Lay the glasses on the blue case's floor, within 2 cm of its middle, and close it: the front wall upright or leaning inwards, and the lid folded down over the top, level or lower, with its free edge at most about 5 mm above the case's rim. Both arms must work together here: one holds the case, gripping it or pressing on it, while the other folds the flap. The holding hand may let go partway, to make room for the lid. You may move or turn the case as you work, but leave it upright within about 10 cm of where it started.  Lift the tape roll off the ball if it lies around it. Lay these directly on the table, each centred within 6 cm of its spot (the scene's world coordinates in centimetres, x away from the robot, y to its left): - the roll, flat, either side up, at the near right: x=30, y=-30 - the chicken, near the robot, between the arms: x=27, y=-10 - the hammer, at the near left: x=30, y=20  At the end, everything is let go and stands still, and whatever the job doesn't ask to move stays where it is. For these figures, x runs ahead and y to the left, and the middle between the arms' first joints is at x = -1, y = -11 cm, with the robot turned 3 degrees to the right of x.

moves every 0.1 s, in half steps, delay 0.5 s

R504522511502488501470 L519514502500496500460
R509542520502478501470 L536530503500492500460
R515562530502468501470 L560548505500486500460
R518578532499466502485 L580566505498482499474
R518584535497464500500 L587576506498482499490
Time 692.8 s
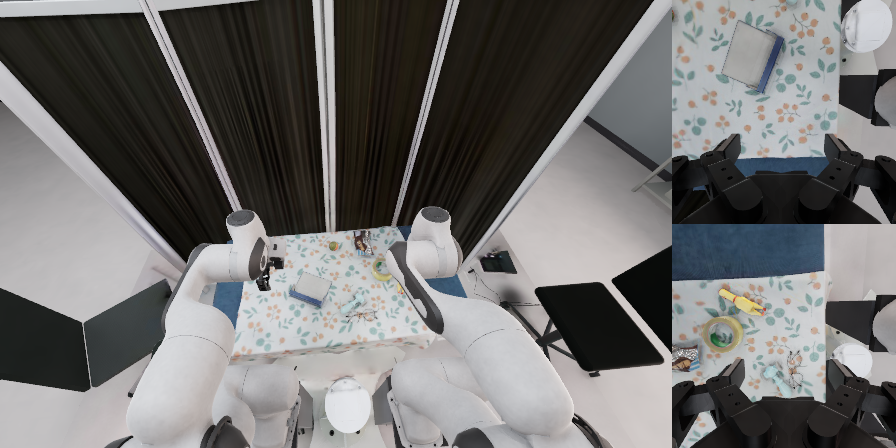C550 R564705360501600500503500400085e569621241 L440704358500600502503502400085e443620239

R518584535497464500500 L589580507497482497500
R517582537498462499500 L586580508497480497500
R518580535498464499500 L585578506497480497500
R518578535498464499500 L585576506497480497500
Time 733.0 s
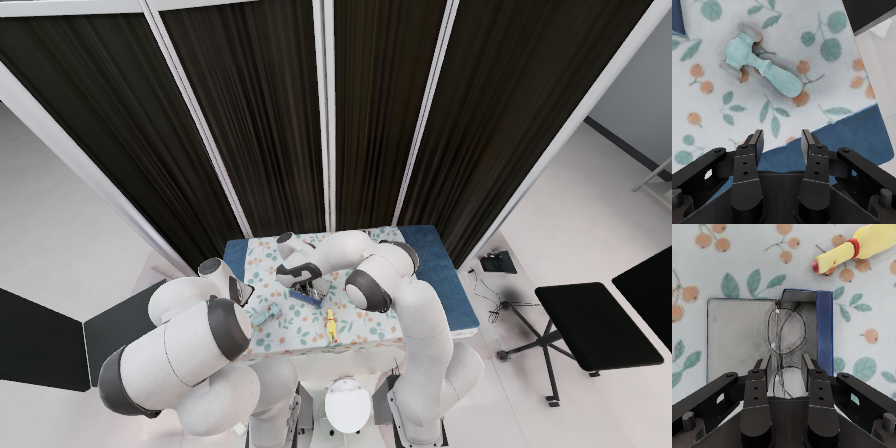C550 R467775379521596480462489408031e529644330 L401756352500600499463499407040e437613278

R498504512
R500504510
R501504508
R502504507
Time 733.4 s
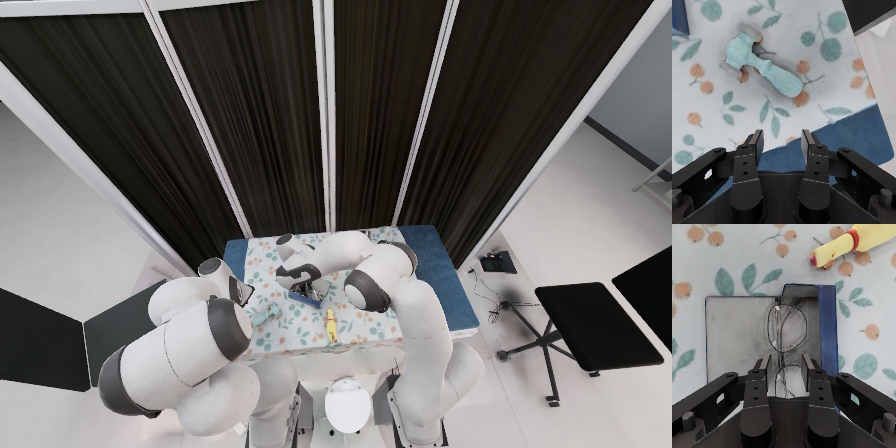C550 R466777378520596480461489409031e529645331 L401756352500600499463499407040e437613278

R502504507
R502482507
R502460507
R513448516497500507469
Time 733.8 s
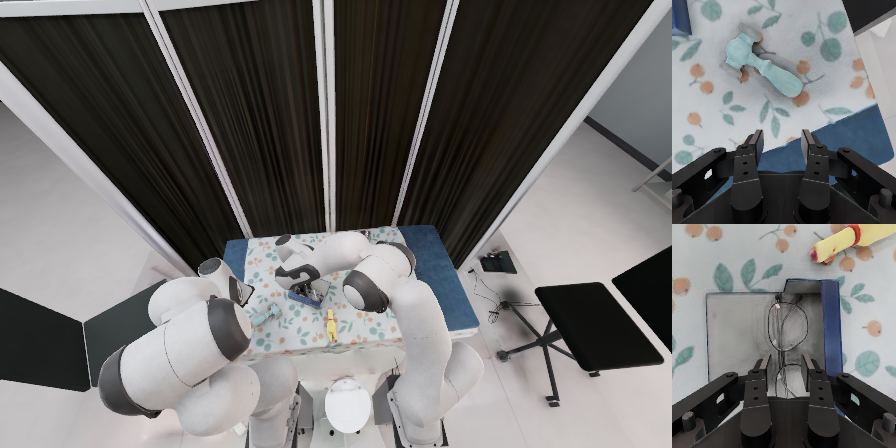C550 R465777379520596481461490409031e528646331 L401756352500600499463499407040e437613278

R527436521495502516469
R549434532489502530469
R564436536483502543483
R573444540481504552500 L524502509499500494500
R575450540482504555500 L548504520498500490500
R563460533484502552500 L573506533496500486500
R547466528486502546499 L593508547495500481500
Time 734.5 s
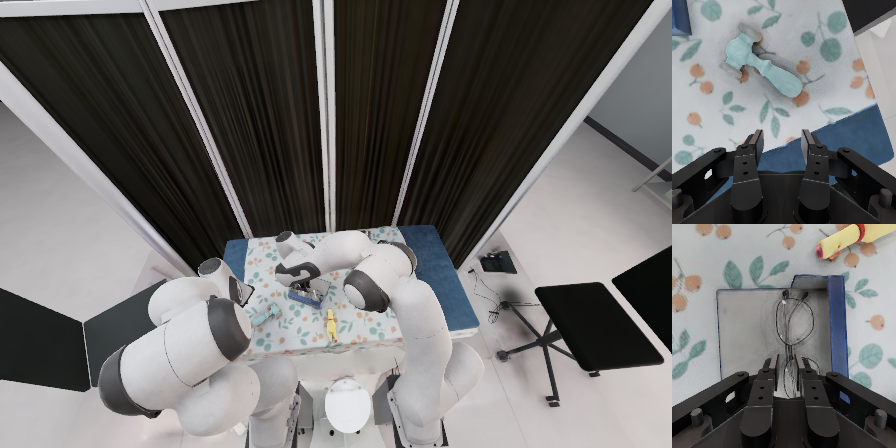C550 R465774383517597481460489409009e530645331 L401756352500600499463499407040e437613278

R531468519489500540499 L595508554495500481500
R519472518490500538499 L595510558493500479500
R514476521491500539499 L592514561492500478500
R512482523490500538499 L588520560492500478500
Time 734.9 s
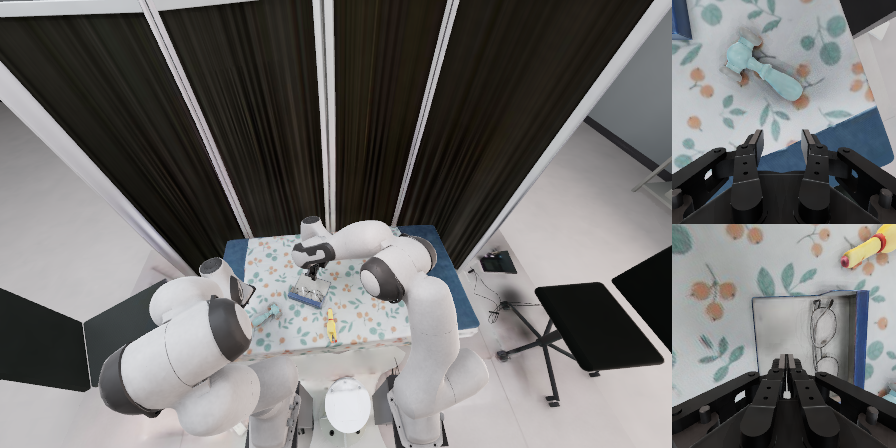C550 R473770393494596473461473412001e541642335 L403756352501600498463499407040e437613278

R506486515492500529499 L588524563491500480500
R498486506494498523499 L589528564491502480500
R487484497495496516499 L588528563491502480500
R482480491497496513499 L588532563492502478500
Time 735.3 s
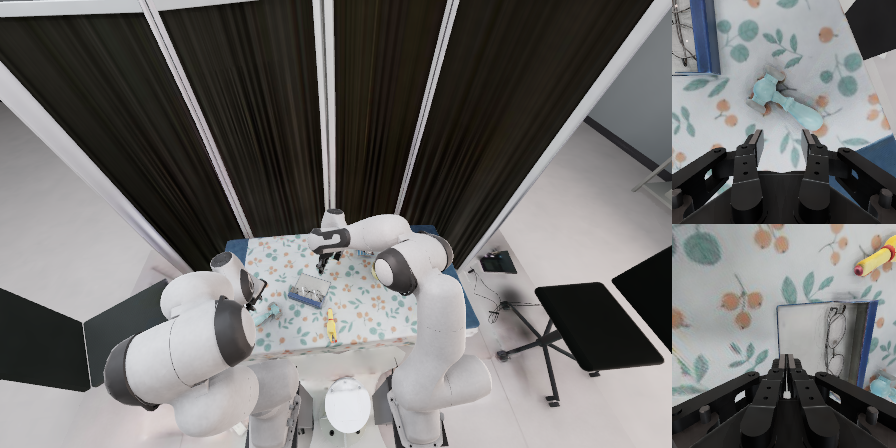C550 R480767399477592469465462414001e551642338 L417756356510599496463500407040e438613279

R482478491498496512499 L583534559492502478500
R486478492498496512499 L574536555492502481500
R495480493498496509499 L562534550494502482500
R504486495498498506499 L546530542496500486500
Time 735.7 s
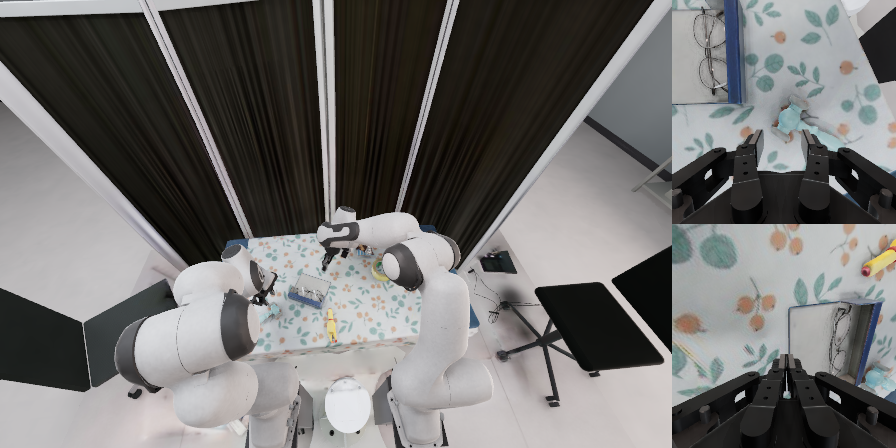C550 R484768403468589467467457416001e556643341 L429756362518598493463500407040e439613284

R508490496 L538528539497500487500
R508492496 L536528534496500489500
R504494495 L535526533498500490500
R499496494 L535526533498502490500
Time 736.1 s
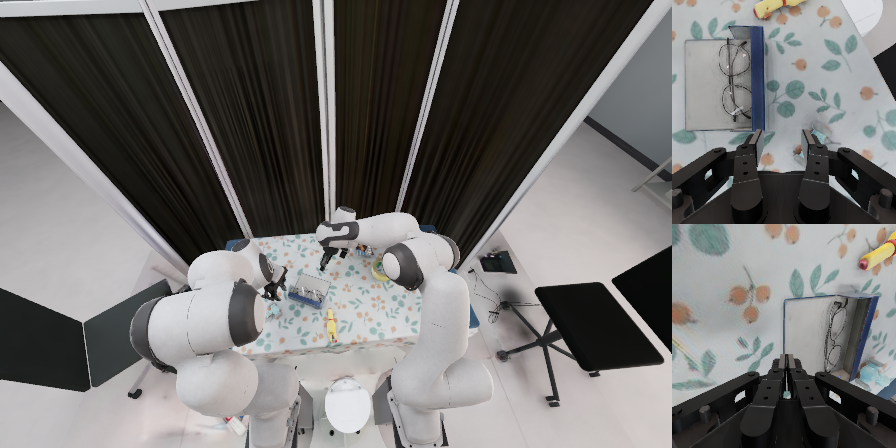C550 R481767402465587466470455416001e556644341 L440758367526596489463499407040e440614291

R499496494 L533526532498502490500
R501496496 L532526531499500489500
R503498497 L532528531499500489500
R503500497 L530526529499500492500
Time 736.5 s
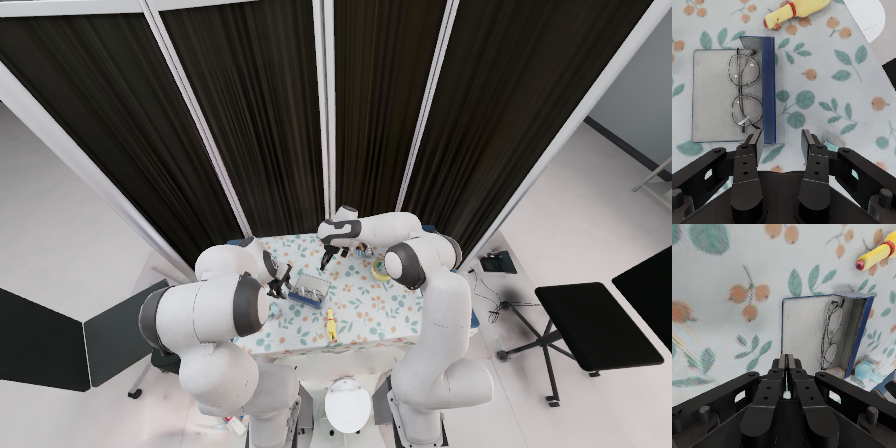C550 R482766402463586465471454416001e557644341 L445759370529595487463499407040e440616296

R503502497 L524524527499500492500
R503502497 L521522525501500493500
R503504497 L517520524501500493500
L515520523499500494500
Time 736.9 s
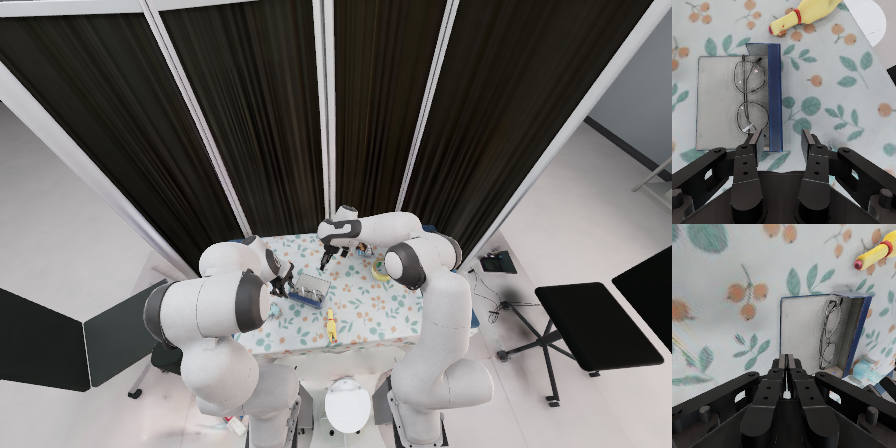C550 R481765402463586465472454416001e557643341 L448760371531594486463499407040e441616298

L515520523
L515520523
L511520519
L506518512
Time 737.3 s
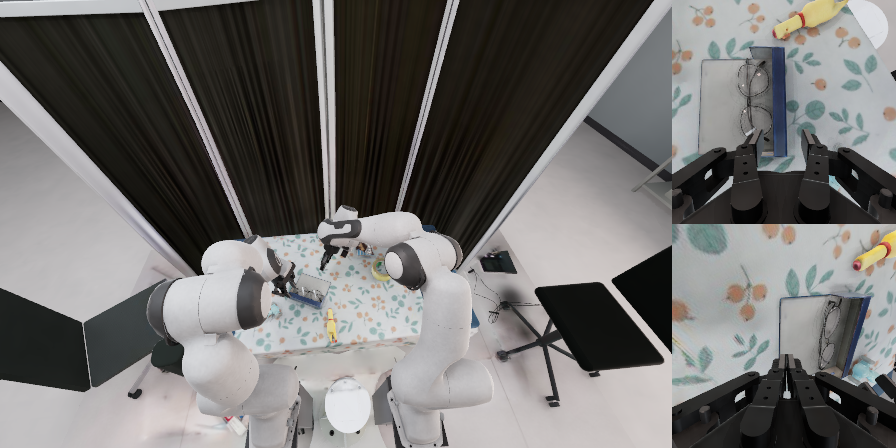C550 R481765402463586465472454416001e557643341 L449761372532594486463499407040e441617300

L499512507
L496504502
L494498501
L497492497
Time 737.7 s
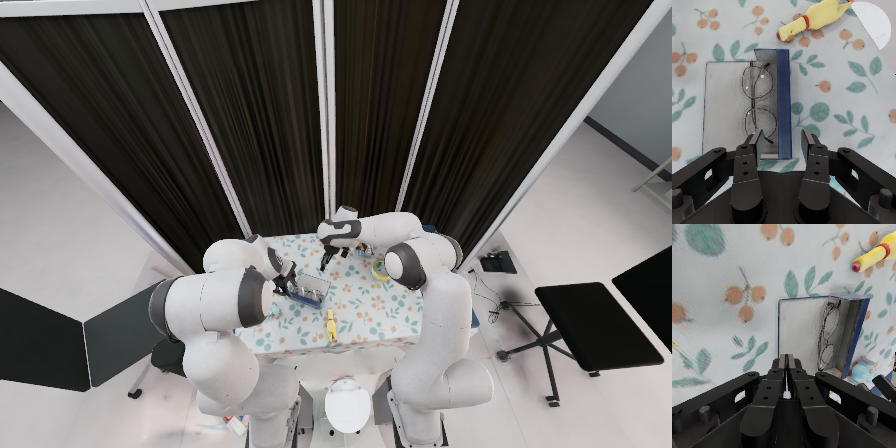C550 R481765401463586465472454416001e557643341 L451761373534593486463500407040e441617302

L500492497
L501492496
L501492496
L501492496
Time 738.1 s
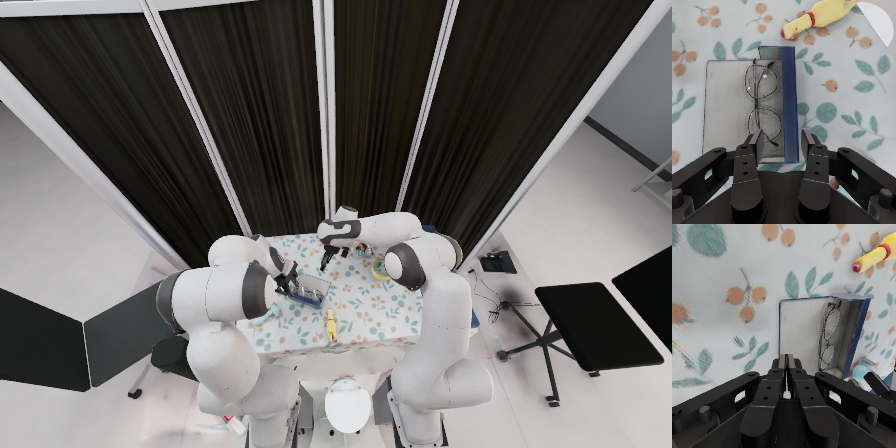C550 R482765401463586465472454416001e557643340 L451764375535593485462499407040e441619306

L501492496
L501494496
L501496493
L501498493
L500500490
L501500493
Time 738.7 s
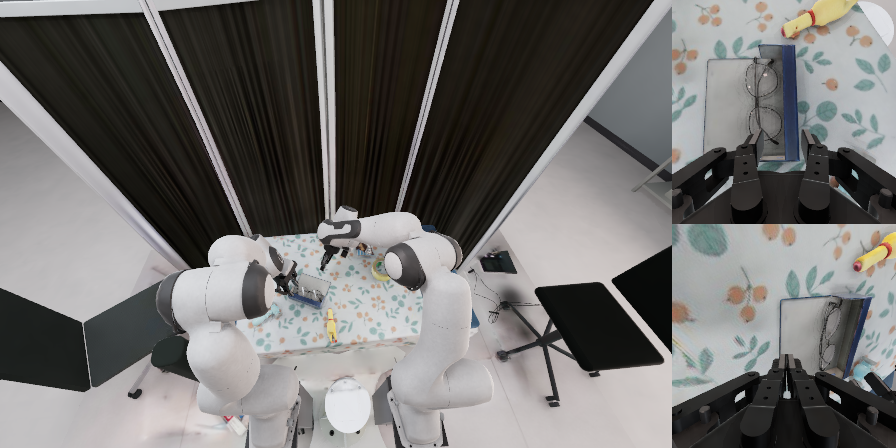C550 R482765402463586465471454416001e557643340 L451764375535593485462499407040e441619306

L501500496
hold
hold
hold
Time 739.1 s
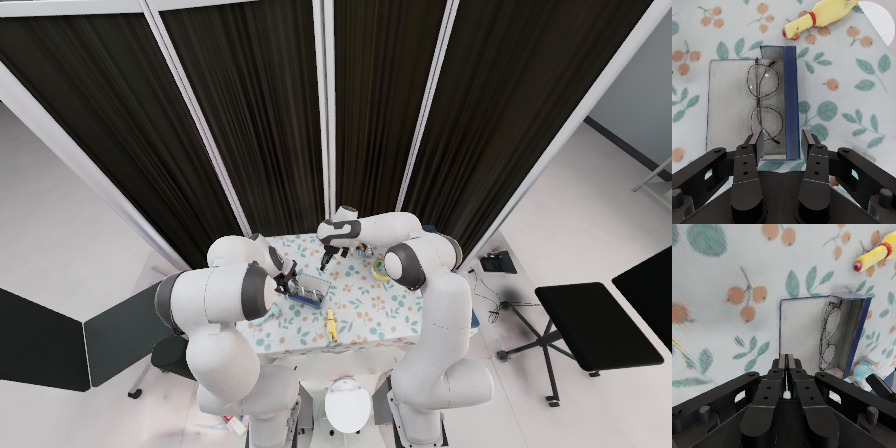C550 R482765402463586465471454416001e557643340 L451763375535593486462500407040e441619305

hold
R499508502 L498518496
R497514503 L498532493500496500500
R497518503500498500499 L498542490
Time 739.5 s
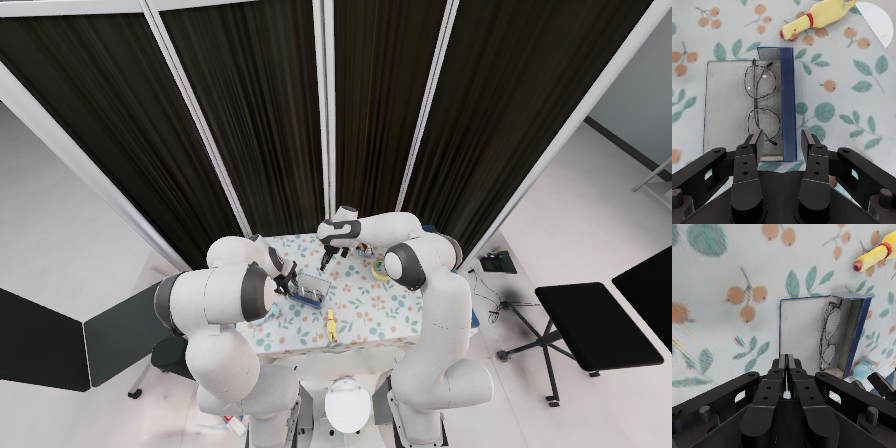C550 R482765402463586465471454416001e557643340 L451763374535593485463499407040e441618304

R497518503 L495540493
R496522505 L494544498502498501500
R495526506500496500499 L495544503
R495530509 L493544505
R495528509 L495538506
R496530512 L495538506
R494530513500494503499 L497538507
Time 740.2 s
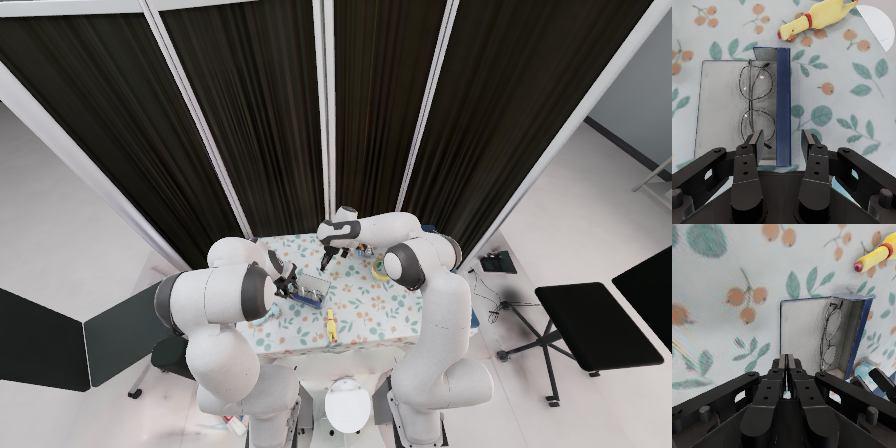C550 R482766401464587465471454416001e557643340 L451765372536592486465499406040e441619305

R495530516500494503499 L497540507
R493530518502492501499 L497540507
R493526518502492501499 L497534507
R493522518502492501499 L498530509
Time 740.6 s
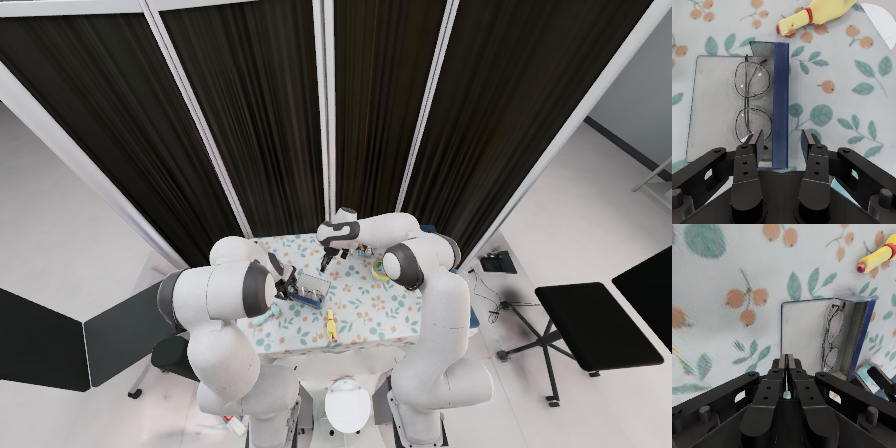C550 R482768401464587465471454416001e556644341 L451768371537592486466500406040e441619307

R495518516502492501499 L497524510
R496516517502492501499 L498522512
R497514516502492501499 L498522512
R497514516502492501499 L498522512
